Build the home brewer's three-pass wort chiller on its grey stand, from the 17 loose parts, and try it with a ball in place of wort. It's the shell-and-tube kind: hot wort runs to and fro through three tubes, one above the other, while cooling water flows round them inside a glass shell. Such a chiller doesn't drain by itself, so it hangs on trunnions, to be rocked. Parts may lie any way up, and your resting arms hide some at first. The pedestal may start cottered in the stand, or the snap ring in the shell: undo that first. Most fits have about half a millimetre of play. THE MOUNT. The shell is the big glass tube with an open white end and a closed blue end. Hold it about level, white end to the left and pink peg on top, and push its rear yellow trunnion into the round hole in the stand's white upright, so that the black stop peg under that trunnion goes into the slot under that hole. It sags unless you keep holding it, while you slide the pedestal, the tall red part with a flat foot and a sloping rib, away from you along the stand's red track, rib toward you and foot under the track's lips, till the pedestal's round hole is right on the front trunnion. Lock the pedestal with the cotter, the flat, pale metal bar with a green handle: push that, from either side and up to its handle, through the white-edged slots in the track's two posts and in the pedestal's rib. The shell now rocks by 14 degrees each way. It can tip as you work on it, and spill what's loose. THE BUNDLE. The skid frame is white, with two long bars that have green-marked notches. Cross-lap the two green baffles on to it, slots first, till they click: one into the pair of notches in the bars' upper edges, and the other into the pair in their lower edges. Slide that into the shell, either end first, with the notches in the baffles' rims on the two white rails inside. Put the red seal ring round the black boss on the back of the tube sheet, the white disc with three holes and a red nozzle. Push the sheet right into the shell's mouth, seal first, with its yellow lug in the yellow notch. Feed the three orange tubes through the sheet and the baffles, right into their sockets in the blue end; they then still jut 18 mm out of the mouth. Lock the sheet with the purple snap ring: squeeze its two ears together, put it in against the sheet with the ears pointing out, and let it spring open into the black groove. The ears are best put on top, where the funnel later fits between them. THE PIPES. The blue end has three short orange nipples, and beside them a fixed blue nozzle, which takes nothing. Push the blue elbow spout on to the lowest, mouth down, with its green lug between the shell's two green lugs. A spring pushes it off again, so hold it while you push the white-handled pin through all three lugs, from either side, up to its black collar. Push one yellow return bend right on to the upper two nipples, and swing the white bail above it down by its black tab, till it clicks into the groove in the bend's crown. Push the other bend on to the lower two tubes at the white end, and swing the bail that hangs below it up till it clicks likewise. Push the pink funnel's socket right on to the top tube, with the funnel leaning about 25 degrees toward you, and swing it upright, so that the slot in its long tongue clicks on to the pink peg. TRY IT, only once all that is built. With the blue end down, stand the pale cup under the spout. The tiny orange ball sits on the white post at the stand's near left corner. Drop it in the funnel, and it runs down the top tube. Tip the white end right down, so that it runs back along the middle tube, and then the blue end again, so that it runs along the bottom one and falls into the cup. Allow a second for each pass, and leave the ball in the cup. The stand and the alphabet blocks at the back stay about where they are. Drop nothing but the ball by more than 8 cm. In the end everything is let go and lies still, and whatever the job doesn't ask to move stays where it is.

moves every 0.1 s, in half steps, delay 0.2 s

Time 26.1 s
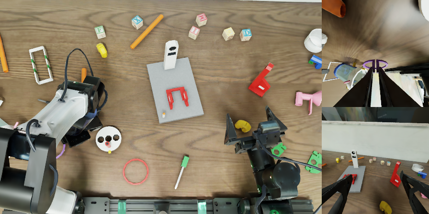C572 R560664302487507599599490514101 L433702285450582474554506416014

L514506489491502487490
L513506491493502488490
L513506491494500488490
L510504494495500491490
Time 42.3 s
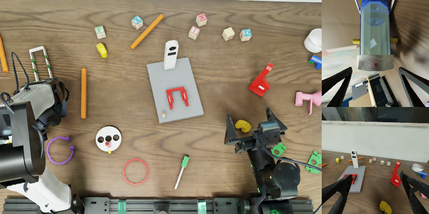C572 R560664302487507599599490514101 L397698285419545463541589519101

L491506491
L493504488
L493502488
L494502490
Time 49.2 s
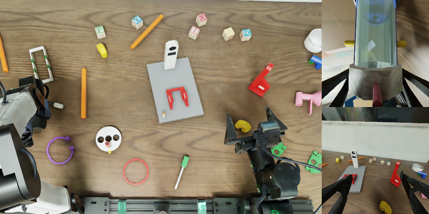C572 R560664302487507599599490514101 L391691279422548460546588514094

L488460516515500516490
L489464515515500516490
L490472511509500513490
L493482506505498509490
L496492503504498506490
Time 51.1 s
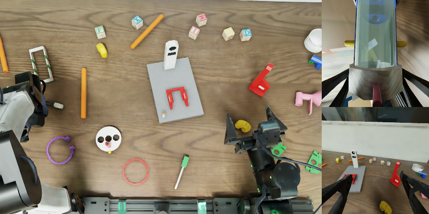C572 R560664302487507599599490514101 L390687283420547464543588519094

L593470635509564434490
L609458638511574430490
L633462625505582429490
L652470614500588429490
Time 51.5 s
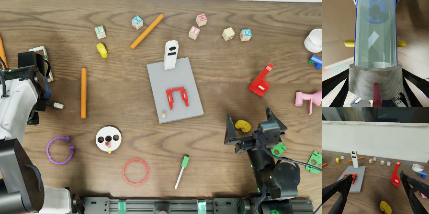C572 R560664302487507599599490514101 L401682302429569486569572508094

L675504592490590429490
L689528577483590428490
L702532556481588429490
L708528541479588428490
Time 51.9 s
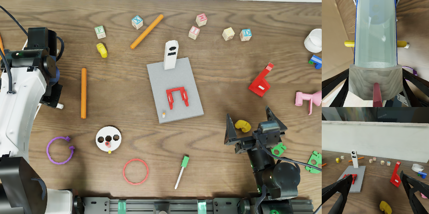C572 R560664302487507599599490514101 L422678316451587508583550476094

L714516524482588427490
L719504515484588426490
L724496509489588426490
L729492507492588423490
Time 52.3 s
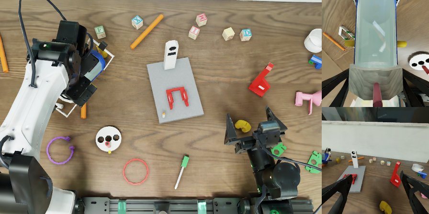C572 R560664302487507599599490514101 L448680319479597512576524440094

L719498511498580426490
L708502515500574429490
L704506513502570430490
L706506505502570430490
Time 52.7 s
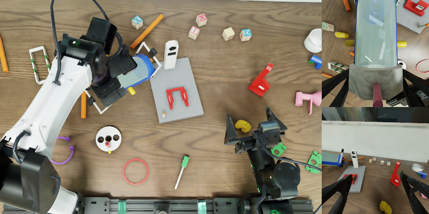C572 R560664302487507599599490514101 L473682322506599514555508417094

L691502504502568435490
L689496508504568436490
L659472509502558439490
L607448507496540447490
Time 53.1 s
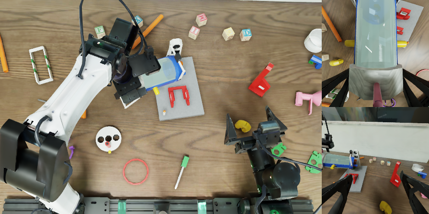C572 R560664302487507599599490514101 L490688328522596514538505408094

L562446501496526458490
L547456503497520463490
L548472492496520467490
L553474487495522469490
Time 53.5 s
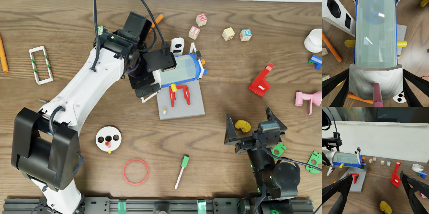C572 R560664302487507599599490514101 L498685330532594513531502405094

L553476487495522469490
L553476487495522469490
L549476486495520469490
L545478484493516472490
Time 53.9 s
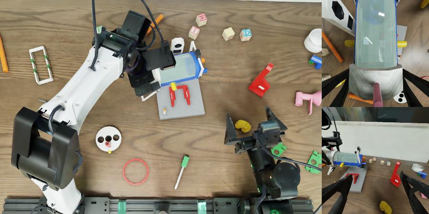C572 R560664302487507599599490514101 L499685331534593512528502404094

L538480485494512475490
L533484487492510479490
L527488486493508481490
L520492490493506486490
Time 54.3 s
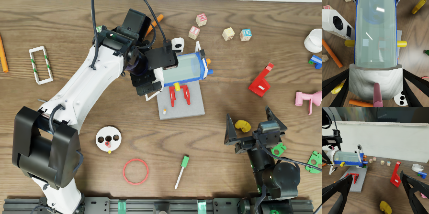C572 R560664302487507599599490514101 L502683330540591510524500403094

L513494491496504489490
L507496494496502494490
L504500497
hold
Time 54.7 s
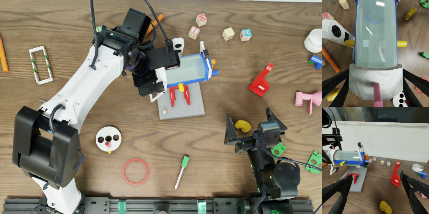C572 R560664302487507599599490514101 L504682329546589507521497402094

hold
hold
hold
R500490500494498499460
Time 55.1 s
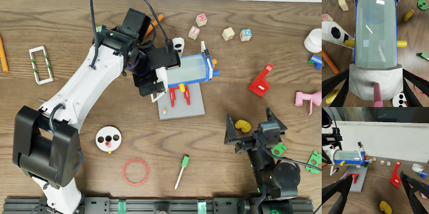C572 R560664302487507599599490514101 L504682329546589506521496402094

R500478500488498497460
R497450505478496496460
R497426512472494498460
R497408530464494501460
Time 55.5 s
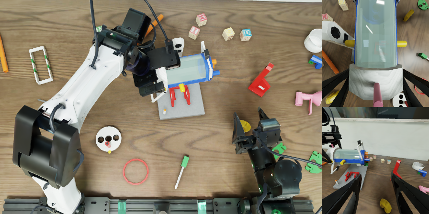C572 R560663302486516598598491515050 L504682329546589506521496402094

R497402543461492503469
R498410565455494510484
R499420581455496516500
R503448601451498519500
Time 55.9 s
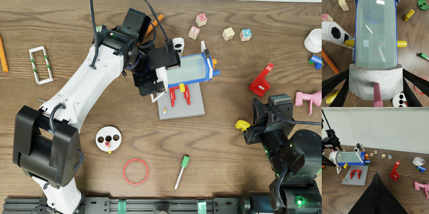C572 R561648309485541590598497518000 L504682329546589506521496402094

R507470612451502519500
R510498620451504519500
R510520624450506521500
R513540626451508519500
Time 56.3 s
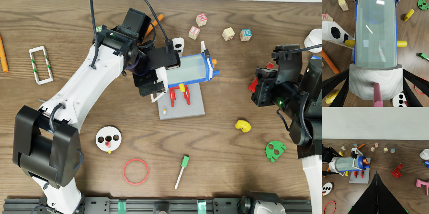C572 R563645328481568571598511515000 L504682329546589506521496402094

R515560627450510521500
R516588616449512518500
R516604607451512519500
R515620589452512517500
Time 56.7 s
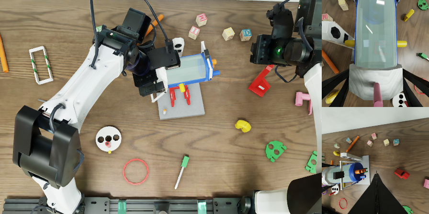C572 R566659352477588542597524503000 L504682329546589506521496402094

R515628580455514516500
R493638561456512514500
R471644548456508514500
R433634530461508512500
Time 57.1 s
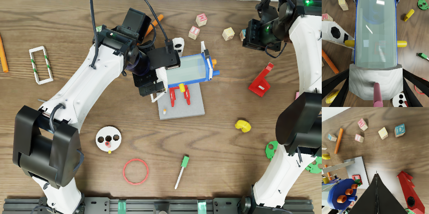C572 R568679364474594520595528491000 L504682329546589506521496402094

R397622522468508511500
R365576509479506508500
R357538503489506504500
R394530500496506503500
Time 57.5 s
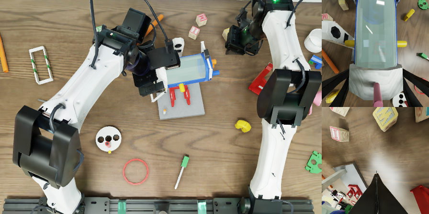C572 R556701368471596502594529483000 L504682329546589506521496402094

R433544501501506503500
R469550490495508502500
R491540487493508501500
R494518493497506501500
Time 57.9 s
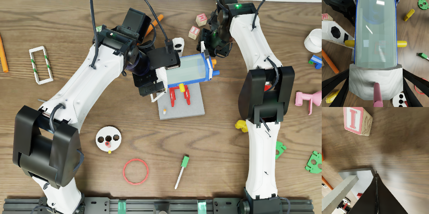C572 R540708369470595502594530483000 L504682329546589506521496402094

R496510494
R497502492
R497498496
R497498496
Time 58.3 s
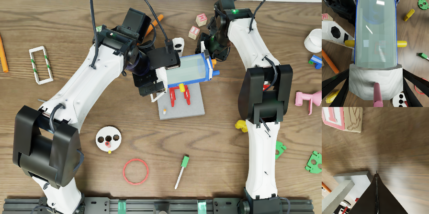C572 R540710369470595502594530481000 L504682329546589506521496402094

R497498496
R497496496
R496494498
R497490501
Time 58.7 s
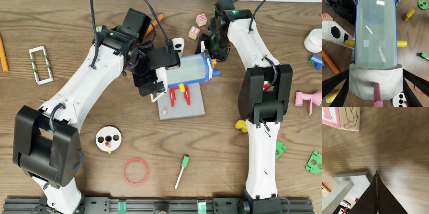C572 R541711368470596501593529480000 L504682329546589506521496402094

R496490503
R496488503
R496490503
R496492503
R499494502
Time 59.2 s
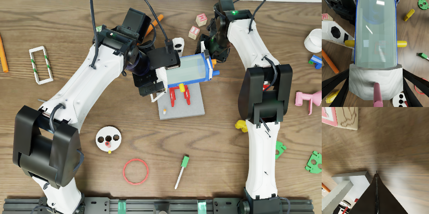C572 R540710368470595502593529480000 L504682329546589506521496402094

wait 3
R494498499
R488500497
R482500496
R481502493
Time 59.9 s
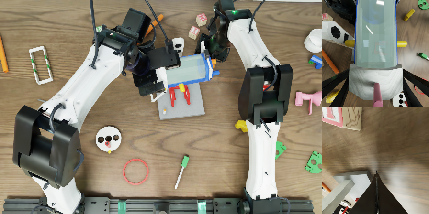C572 R540710368470595502593530480000 L504682329546589506521496402094

R481504493
R484504492
R482504491
R476504491
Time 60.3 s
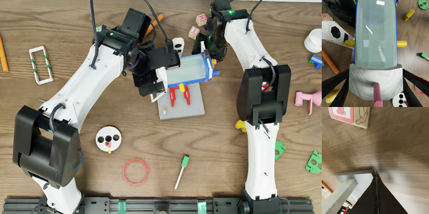C572 R538709368470595503593530480000 L504682329546589506521496402094

R471504491
R466504488
R464504487
R461504488497496505500
